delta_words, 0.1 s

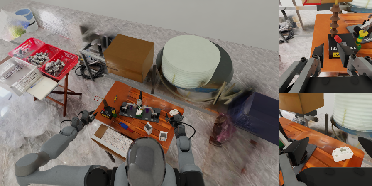R 238 1194 645, -12 26 96, 99 -1 12, 98. L -392 1205 654, 40 45 80, 90 0 -44, 30. Camera 1338, -2 82 57, 100 2 0

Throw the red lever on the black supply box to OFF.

L left 1 down 7 away 7 tipaway 1 close 1
